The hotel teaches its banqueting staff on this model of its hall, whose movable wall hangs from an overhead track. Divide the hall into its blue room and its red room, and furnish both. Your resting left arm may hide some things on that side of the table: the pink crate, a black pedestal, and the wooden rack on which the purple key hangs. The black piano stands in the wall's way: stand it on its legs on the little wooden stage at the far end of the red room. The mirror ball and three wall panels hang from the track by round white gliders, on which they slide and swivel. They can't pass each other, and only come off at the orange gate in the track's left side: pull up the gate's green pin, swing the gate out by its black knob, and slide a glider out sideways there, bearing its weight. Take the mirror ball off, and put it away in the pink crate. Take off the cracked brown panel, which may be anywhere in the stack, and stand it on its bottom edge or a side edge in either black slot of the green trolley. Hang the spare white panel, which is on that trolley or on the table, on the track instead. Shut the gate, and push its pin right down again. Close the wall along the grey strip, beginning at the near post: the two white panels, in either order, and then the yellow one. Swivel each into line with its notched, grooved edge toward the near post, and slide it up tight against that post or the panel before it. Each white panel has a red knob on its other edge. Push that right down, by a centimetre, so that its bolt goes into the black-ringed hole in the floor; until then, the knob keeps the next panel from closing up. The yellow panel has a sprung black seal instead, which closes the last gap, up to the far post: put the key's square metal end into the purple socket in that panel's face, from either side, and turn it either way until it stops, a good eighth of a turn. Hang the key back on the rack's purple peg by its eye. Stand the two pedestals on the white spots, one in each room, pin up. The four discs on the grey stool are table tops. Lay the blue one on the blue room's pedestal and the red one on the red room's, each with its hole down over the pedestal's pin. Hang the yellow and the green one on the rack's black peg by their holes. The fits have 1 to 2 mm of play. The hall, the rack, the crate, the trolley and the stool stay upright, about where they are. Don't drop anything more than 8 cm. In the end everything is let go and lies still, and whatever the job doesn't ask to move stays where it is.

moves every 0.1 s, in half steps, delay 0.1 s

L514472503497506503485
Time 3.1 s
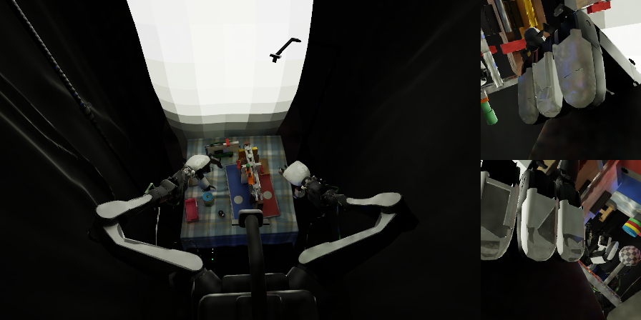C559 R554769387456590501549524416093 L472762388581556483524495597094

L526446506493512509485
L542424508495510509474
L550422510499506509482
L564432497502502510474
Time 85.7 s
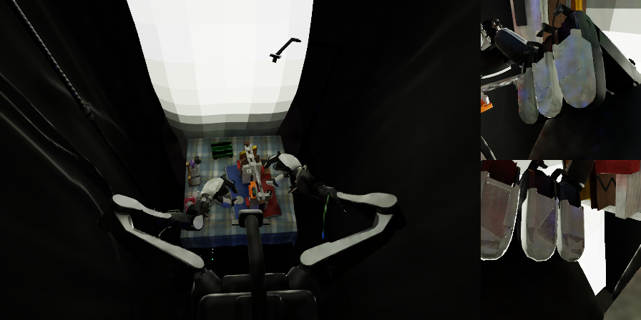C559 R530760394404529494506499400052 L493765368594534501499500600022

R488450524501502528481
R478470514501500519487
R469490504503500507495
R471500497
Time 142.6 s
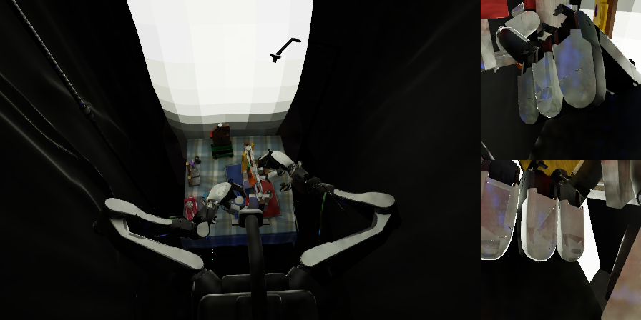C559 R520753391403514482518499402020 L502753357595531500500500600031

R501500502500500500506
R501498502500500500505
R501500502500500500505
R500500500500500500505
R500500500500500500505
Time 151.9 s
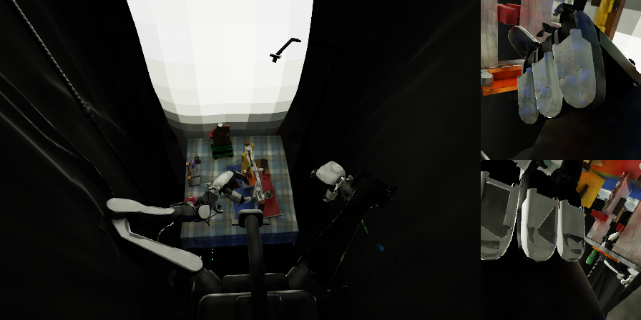C559 R584760378454589492536511407084 L505754369598519492506513599057

L494496507499502503505
L495498504501500502505
hold
hold
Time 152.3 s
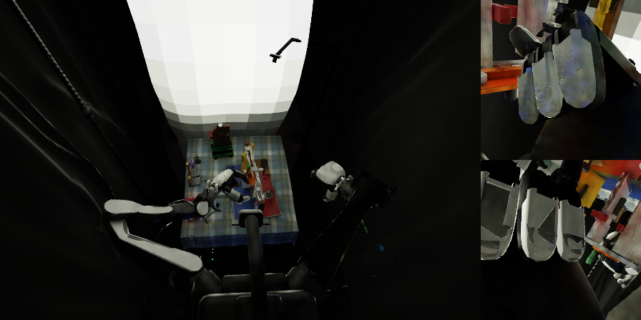C559 R584760378454589492536511407084 L505754370597520490507514599059

hold
hold
L519500499500498496500
L536500498499498492500
L534502494499500492500
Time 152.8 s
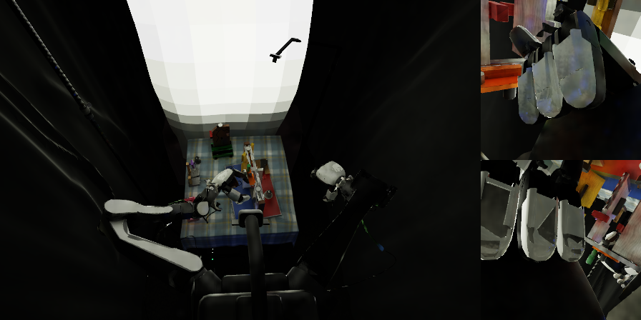C559 R584760378454589492536511407084 L505753371598519492506513599060

L534504492498502484500
L529504497497498477500
L520508500498498486500
L520510496499500487500
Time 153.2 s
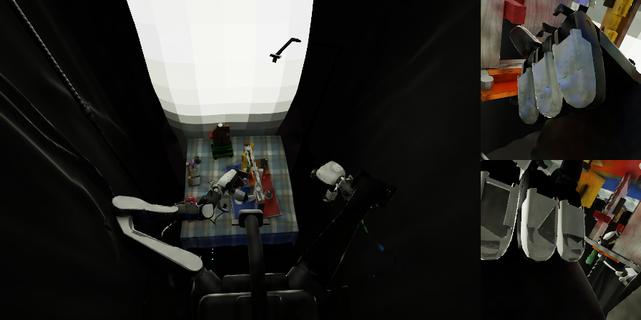C559 R584760378454589492536511407084 L511753370599508492507514599060

L518506497498498484500
L512506493498500490500
L509506485
L506502484
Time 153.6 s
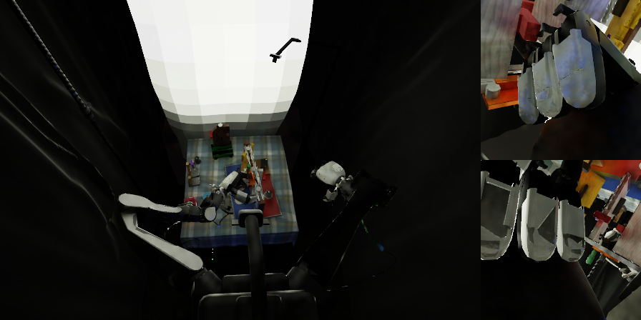C559 R584760378454589492536511407084 L513753370600500493507514599060

L504500488
L501500487
L500500489
L500500489
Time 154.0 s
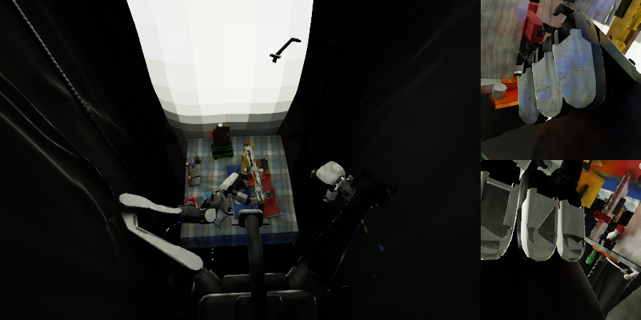C559 R584760378454589492536511407084 L514753368600500493507514599060

L501500491
L500500494
L500500496
L501500497
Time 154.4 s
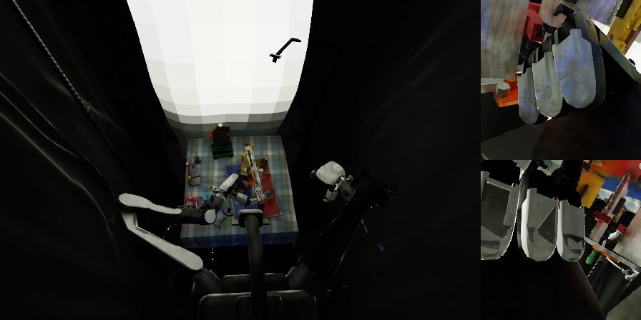C559 R584760378454589492536511407084 L513753367600500493507514599060

L503500497
L503500497
L503500497
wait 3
L492500512
L486500523502498499500
L469500513
L453500502
L460504497
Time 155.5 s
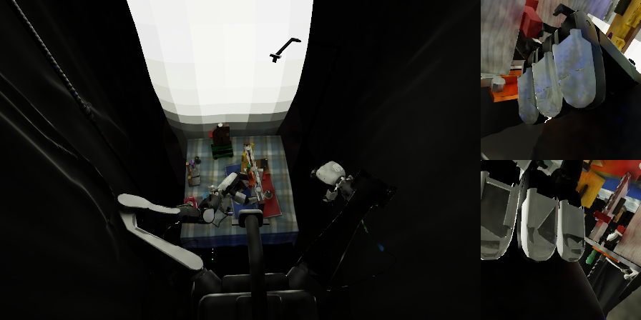C559 R584760378454589492536511407084 L511753368600498492508513599060

L478504494508484508489
L493500488515472509489
L508498473513472505481
L517500467512474504485
